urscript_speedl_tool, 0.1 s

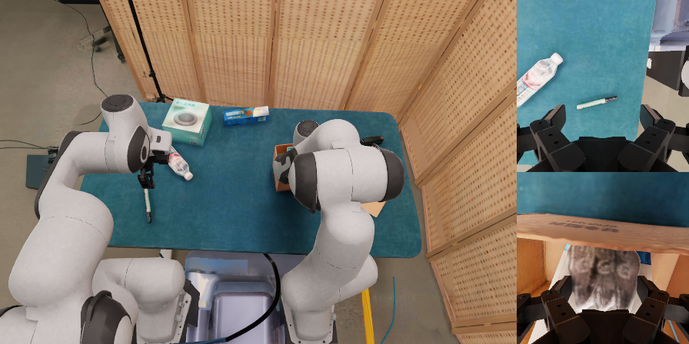R 206 1088 649, 10 98 17, -97 13 -21, 73. L -308 863 481, -2 100 0, 3 0 -100, 85. Camera 1174, 2 87 49, 100 -3 0

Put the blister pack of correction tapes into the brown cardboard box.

speedl(in_tool([0.000, 0.000, 0.000, 0.00, 0.00, 0.00]), a=5) # right
rq_move(154) # right
speedl(in_tool([0.000, 0.000, 0.000, 0.00, 0.00, 0.00]), a=5) # left
rq_move(0) # left
